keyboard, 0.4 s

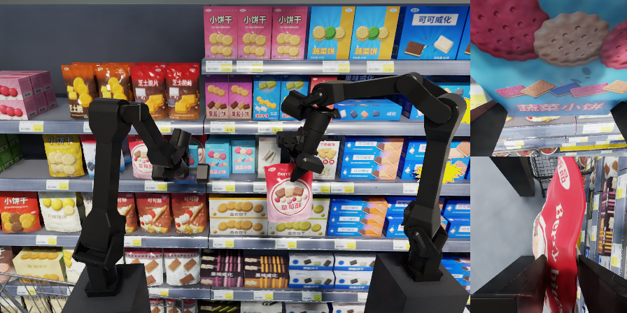R 158 395 783, -33 94 -3, -4 2 100, 19. L -172 506 991, 5 65 76, 100 0 -7, 78. Camera 538, 0 39 92, 100 0 0

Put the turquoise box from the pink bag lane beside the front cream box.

R> x7 L> d1 r2 x3
